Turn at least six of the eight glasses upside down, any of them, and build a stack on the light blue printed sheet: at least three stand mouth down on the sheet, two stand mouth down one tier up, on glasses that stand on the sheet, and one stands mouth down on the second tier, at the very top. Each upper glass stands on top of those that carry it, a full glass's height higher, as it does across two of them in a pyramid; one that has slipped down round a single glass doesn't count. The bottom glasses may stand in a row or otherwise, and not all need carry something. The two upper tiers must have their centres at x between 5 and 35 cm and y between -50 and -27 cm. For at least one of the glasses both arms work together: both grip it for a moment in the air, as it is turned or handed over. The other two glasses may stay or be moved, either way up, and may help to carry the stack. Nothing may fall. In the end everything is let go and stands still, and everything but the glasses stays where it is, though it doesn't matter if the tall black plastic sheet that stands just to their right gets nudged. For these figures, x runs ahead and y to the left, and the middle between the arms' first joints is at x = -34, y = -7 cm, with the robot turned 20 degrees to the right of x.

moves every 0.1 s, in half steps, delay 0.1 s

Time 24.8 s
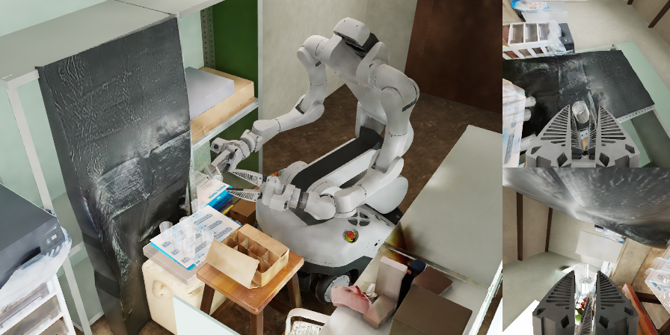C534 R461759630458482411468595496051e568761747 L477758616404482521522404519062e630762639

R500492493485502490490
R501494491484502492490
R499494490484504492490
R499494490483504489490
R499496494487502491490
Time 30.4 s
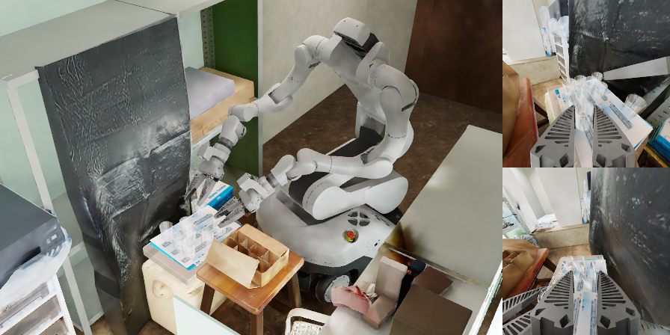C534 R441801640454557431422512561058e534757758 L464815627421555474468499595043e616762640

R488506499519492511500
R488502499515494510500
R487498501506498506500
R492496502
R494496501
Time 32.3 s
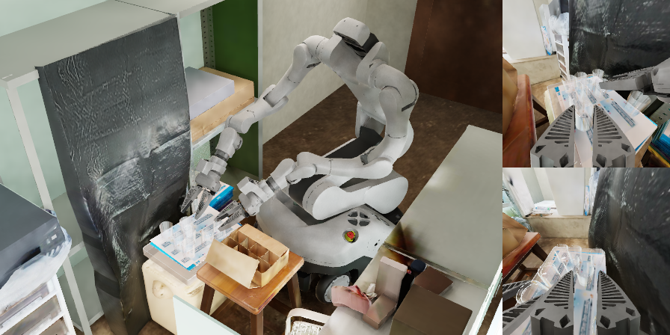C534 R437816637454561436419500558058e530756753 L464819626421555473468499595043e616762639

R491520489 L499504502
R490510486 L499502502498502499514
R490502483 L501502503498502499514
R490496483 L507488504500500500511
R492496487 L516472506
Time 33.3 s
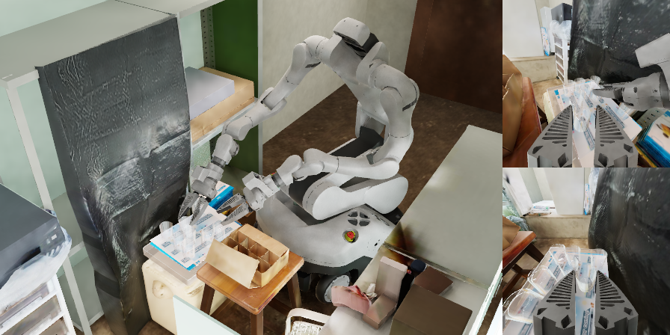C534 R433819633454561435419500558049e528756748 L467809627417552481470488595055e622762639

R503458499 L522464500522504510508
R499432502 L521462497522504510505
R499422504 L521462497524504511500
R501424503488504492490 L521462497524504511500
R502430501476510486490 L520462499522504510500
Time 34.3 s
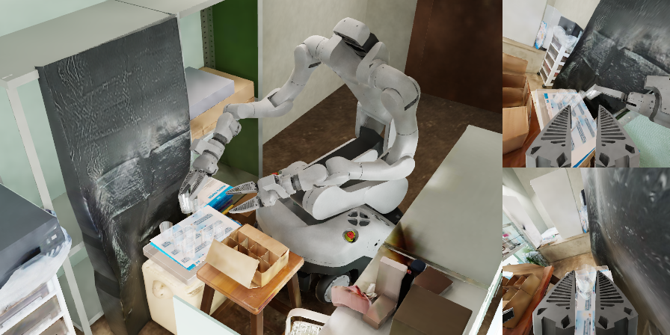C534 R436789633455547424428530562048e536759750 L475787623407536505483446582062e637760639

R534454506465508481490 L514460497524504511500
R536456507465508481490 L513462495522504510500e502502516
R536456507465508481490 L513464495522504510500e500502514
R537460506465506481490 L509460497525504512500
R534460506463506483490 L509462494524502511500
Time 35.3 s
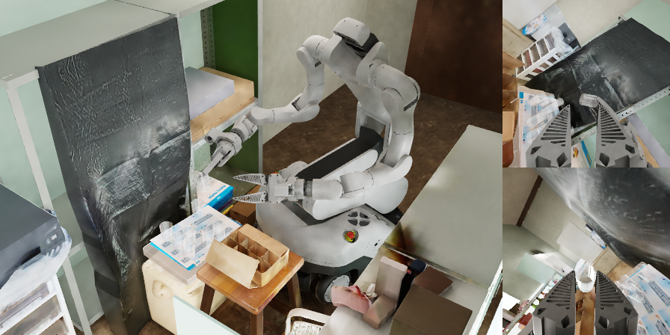C534 R453766634455507411451581532048e564761748 L481767618402510519502416554062e637760641

R528478502465502481490 L499468494523504513500
R526480498465502481490 L496470492523504513500
R523482494465502481490 L494472494524502511500
R521488490468500483490 L491480496522502510500
R514494493476498486490 L488486499518502509500e491500489
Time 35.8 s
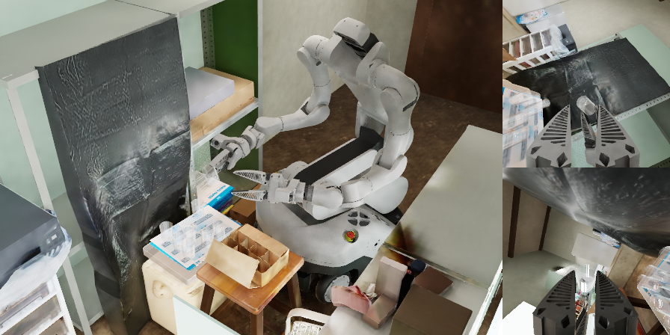C534 R460759632454487412465593504048e573761742 L480760616402496522512407535062e634761641

R511496495482498488490 L489490498512502508500e495500487
R507494493486500493490 L494494498508500506500
R508494491484498492490 L493496500510500507500
R504494493482498491490 L492496502513502506500
R505494489482498491490 L489498502513502506500
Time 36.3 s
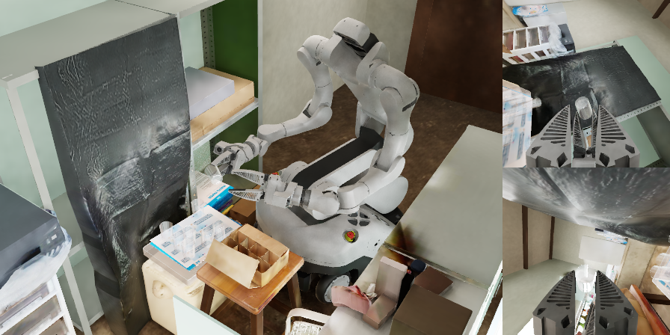C534 R462759630453477415473596489048e575760738 L478758616403487522518405525063e631761640

R507494490482498491490 L491496503512502508500
R503494495490498493490 L493498503507500504500
R501496498
R501496498
R500496500
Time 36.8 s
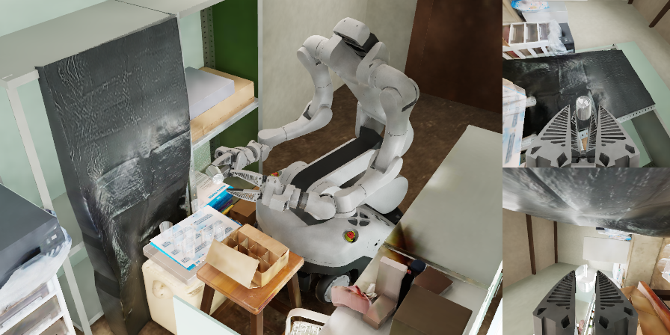C534 R463758629453473416478596481048e575760736 L477758616404483521521404519063e629762640

R500496500
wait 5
L476498503
L451494508
L444492508
L451490505
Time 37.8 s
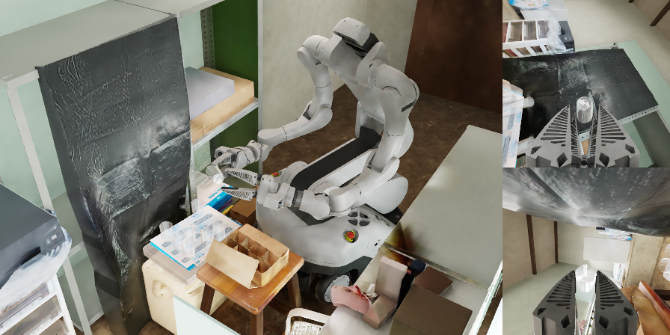C534 R463758629453472416478596480048e575760736 L471757618404483521521404519063e626762640

L464494503
L477496502
L490500501500500500469e500498486
L497500498500500500469e506498487
L502504494500500500487
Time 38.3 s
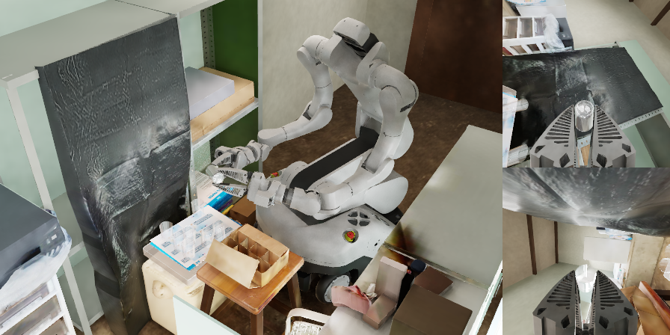C534 R463758629453472416478596480048e575760736 L464756619404482521522404519045e621762638

L501504496500500500488
L501502496500500500488
L501502496500498500488
R498500503500502500514 L499502497
R499500504500502500511
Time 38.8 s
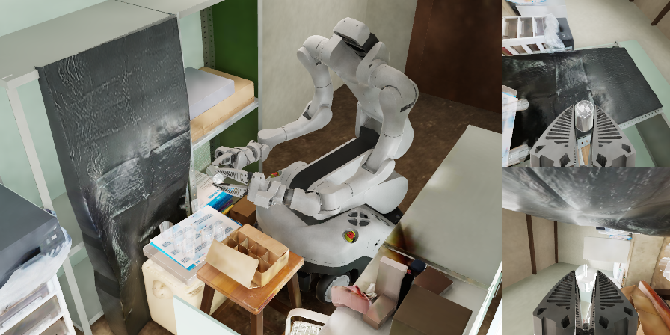C534 R463758629453472416479596480049e575760736 L464756619404482521522404519044e621762637

R504506529500500500508 L508500477
R510516553 L518496459
R509522552514502507500 L526504462487494491490
R509526540527504513500 L530514477474488485490
R499532533533506515500 L531532504471486483490
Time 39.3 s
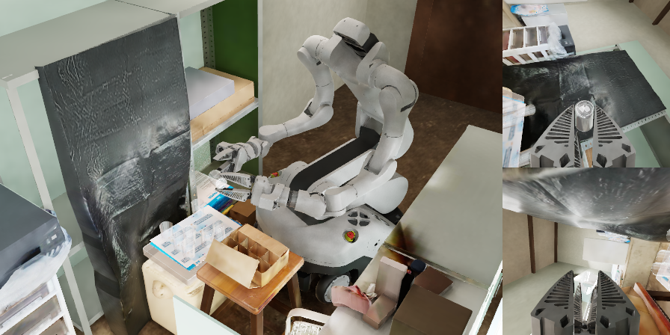C534 R464759637453475416474596486057e577760741 L468757612403487519517405526044e624762637

R493538529533506515500 L528546523470486480490
R486542517533504515500 L522550539470488480490e553494540
R481544507534502513500 L519548539472488481490e549492538
R479544498534502513500 L519554537472488481490
R477540492533502515500 L518554538472490481490
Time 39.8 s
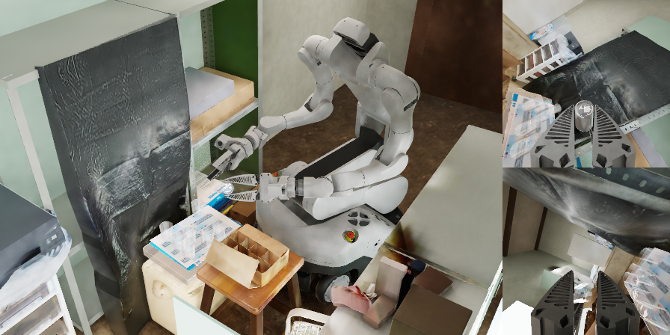C534 R460769641452494413462591515057e577759748 L473769619401509508497415552044e635761646

R477536484533500515500 L515554539473492479490
R476536482533498515500 L512554537473492479490
R478536478532496514500 L510556536471494478490
R480538477533496512500 L509556533471494478490
R480536477534496513500 L507556529473496479490
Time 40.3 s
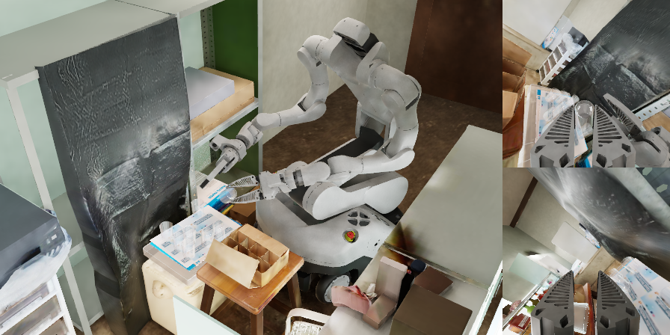C534 R454779638451514414451578540057e569761750 L475784629404528497478434571044e640760652

R481534475533494515500 L504556527473498479490
R481534478533494515500 L502558523471498478490
R480538479534494513500 L499554519472500481490
R483536479534492513500 L497552515472502481490
R482534481534490513500 L495552511470502480490
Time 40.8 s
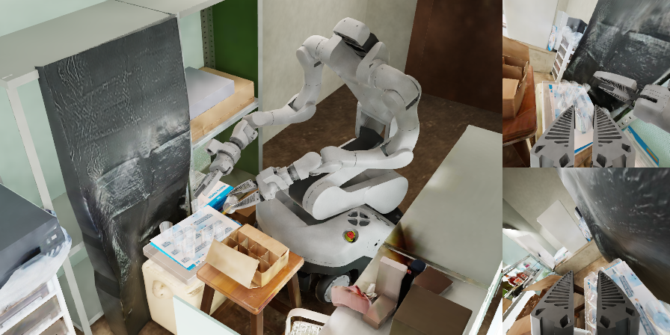C534 R449788633452533419441556558057e558762748 L476799635411544486467459585044e637760652

R482534483533490515500 L493548507470504480490
R483532486533490515500 L494544506472504481490
R487520494520494509500 L494524501481504489490
R489518495520494509500 L496520499482504491490
R492528494527492511500 L497524498477506487490
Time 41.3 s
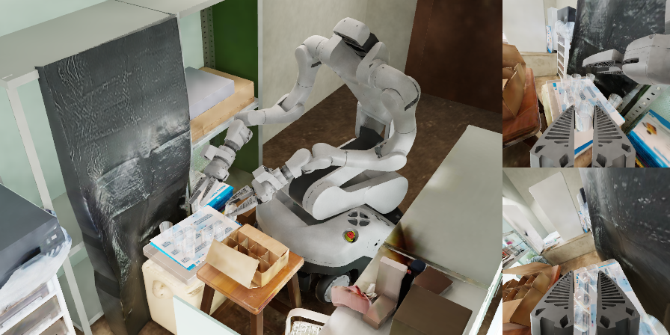C534 R446795629453547425432535564057e546761746 L475809637417552478465484593044e630762649

R492518494520494509500 L496522499482504488490
R489514498519494511500 L495516497488502492490
R494520498520492509500 L496512499493502496490
R491516499519492508500 L496510499495502497490
R492512502516494508500 L498508499
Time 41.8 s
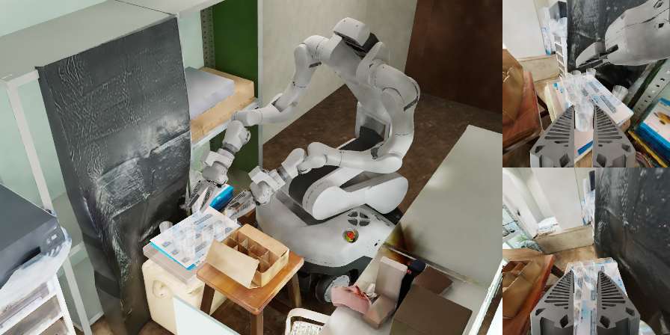C534 R444799627454556431425518564057e539760743 L474814637421555474468498595044e626762647

R493512500516494508500 L498504499
R494514501519492511500
R492514502521492512500
R493510503516494508500
R493504503507498504500
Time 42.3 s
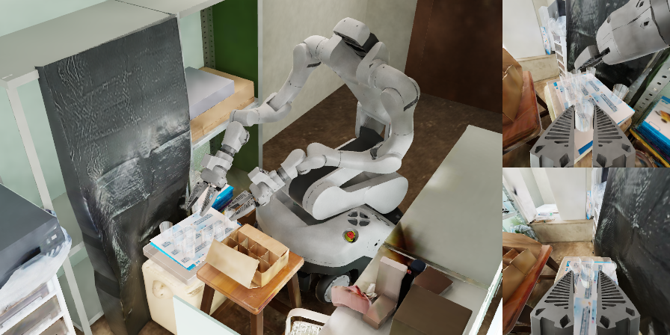C534 R444802627454562436420503560057e533759742 L474815637421556474468499595044e625762646

R495504504
R499506504
R499506504
R499506504
R501504503
R501504503
R501504503
hold
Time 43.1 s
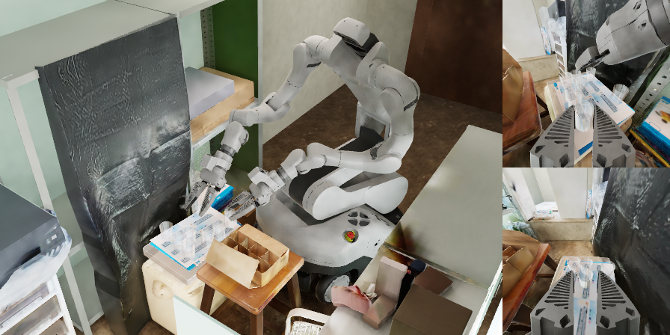C534 R443802627453562437420500560057e531758741 L474815637421555474468499595044e625762646

hold
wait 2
L500510500
L500520500
R495516489505514496500 L500522500
R488532478508528491500 L498520499
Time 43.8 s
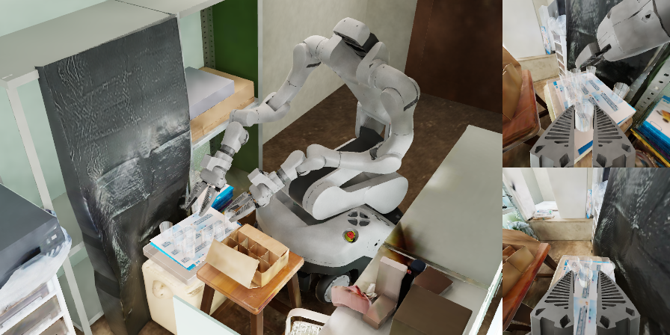C534 R442803628452563439421500562057e532758739 L474817637421555474468499595044e625762646

R493538464507530486500 L498514499
R491542463506530487500 L498510499
R488544468508532488500 L500506500
R487540469506532487500 L500506500
R487526472504526491500 L500504500500500500514
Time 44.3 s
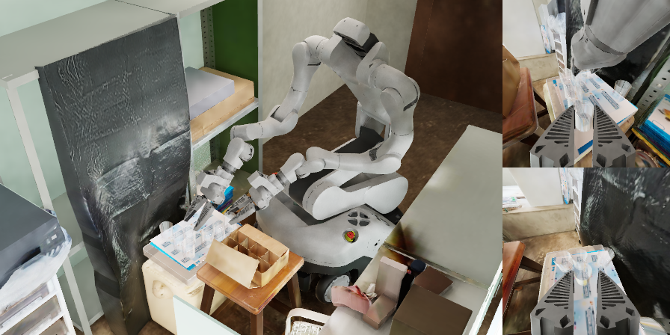C534 R439817623445573460442500581057e539757716 L474820637421555473468499595044e625762646

R488518478502520494500 L500502500500500500513
R491508484499510497500 L513480502500502500510
R494498491 L527462506
R492494497500500500481 L538458508508502503500
R495494497500500500481 L540458508516504506500
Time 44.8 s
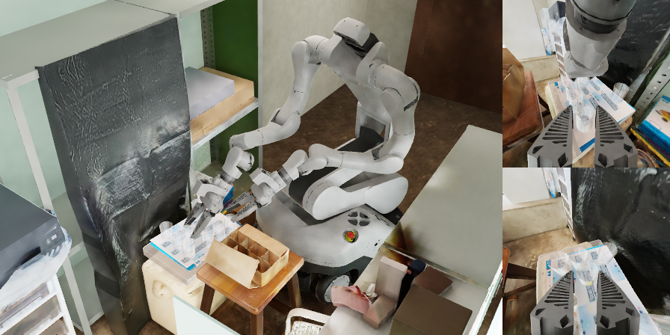C534 R438821620444576468451500587053e540752705 L476814637420555474468498595055e628762646

R497494498500500500490 L540456501522506510500
R497496498498500499490 L540454501527508511500
R496476499498500499490 L541454496527508511508
R497460501 L538452494527508511508
R503448499491500499490 L536452490527508511505
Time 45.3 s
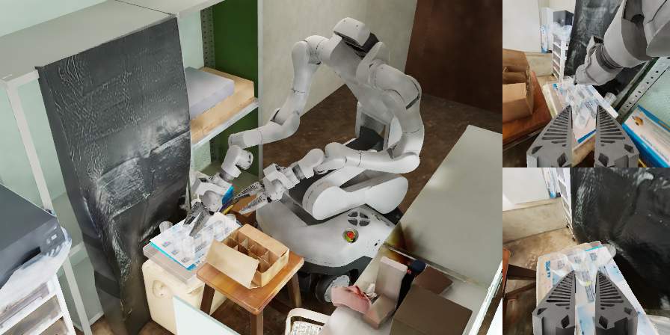C534 R437819620444576468451500587049e540752705 L485801635414550489474476594060e643759644

R506444502483500496490 L532450488527508511500
R511448509474500492490 L530450484527508511500
R514448512465498488490 L528448483528508512500
R515448520462498489490e510528564 L522448481528506512500e514494507
R518446524463498490490e510528567 L519448479527506511500e504500508
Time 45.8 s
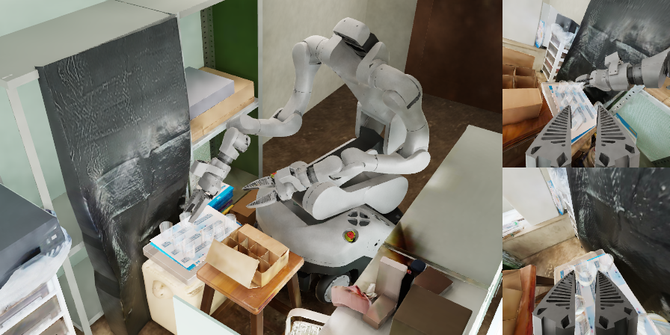C534 R439803621448570451451523584049e542755710 L492787629409541505483452586062e651756642

R513446531463500490490 L514448478528506512500
R517444528463500490490 L508444474527506513500
R524444528463498490490 L503450471528506512500
R527444528462498489490e526516561 L498450470528506512500
R528446531462500489490e530514563 L491450470527506513500
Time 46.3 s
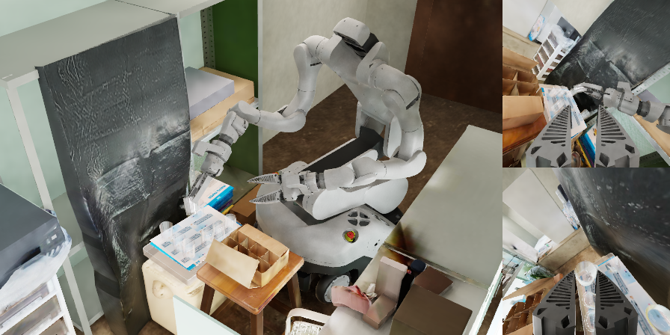C534 R443787627455554429454554570049e546760724 L495774622406528518493431572062e649757641

R524450536463500490490 L486452471527506513500
R529450532463500490490 L479456474527506513500e471504454
R532450528463500490490 L472458477527506513500e472500448
R535450523462498489490 L467472473525504510500
R536452522462498489490 L461474479525504510500
